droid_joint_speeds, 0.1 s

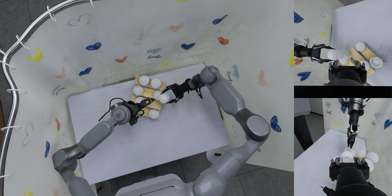R joints 22 26 -75 74 48 27 -71, 472 -215 234, -8 77 -63, 94 27 21, 61. L joints 3 -64 41 -98 31 -11 59, 471 -127 229, 18 -60 -78, -18 76 -62, 71. Camera 245 -47 1587, 19 -5 -98, -27 -96 0

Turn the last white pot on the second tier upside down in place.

[0.20, 0.14, -0.06, 0.36, -0.69, -0.29, 0.17, 0.44, -0.09, 0.05, 0.23, -0.06, 0.25, -0.22, 0.14, 0.21]
